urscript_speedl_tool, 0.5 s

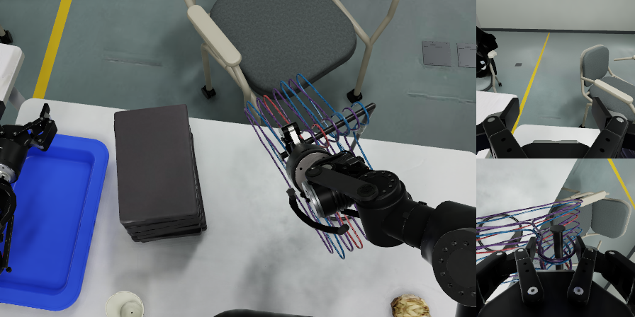R 101 920 356, -11 84 54, -40 -53 75, 57. L -426 978 480, 7 29 95, 100 0 -7, 87. Camera 1250, 0 94 35, 100 0 0

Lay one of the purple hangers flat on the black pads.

speedl(in_tool([-0.008, 0.014, -0.052, -0.01, 0.00, 0.00]), a=5) # right
rq_move(144) # right
speedl(in_tool([0.000, 0.000, 0.000, 0.00, 0.00, 0.00]), a=5) # left
rq_move(0) # left
